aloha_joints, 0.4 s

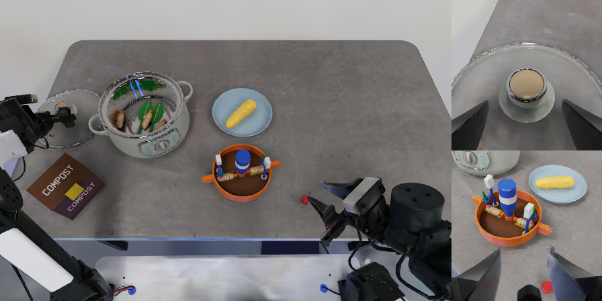R joints 21 26 40 -47 -16 -12, 178 -189 212, 63 53 -56, 64 -77 0, 40. L joints 29 114 70 8 18 12, 492 513 75, 81 10 -58, 13 -99 1, 69. Camera -3 3 739, 47 0 -88, -2 -100 0
[0.508, 1.984, 1.220, 0.144, 0.318, 0.202, 0.78, 0.362, 0.461, 0.697, -0.814, -0.279, -0.201, 0.46]

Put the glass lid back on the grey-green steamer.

[0.487, 2.065, 1.289, 0.157, 0.301, 0.191, 0.79, 0.362, 0.461, 0.697, -0.814, -0.279, -0.201, 0.46]
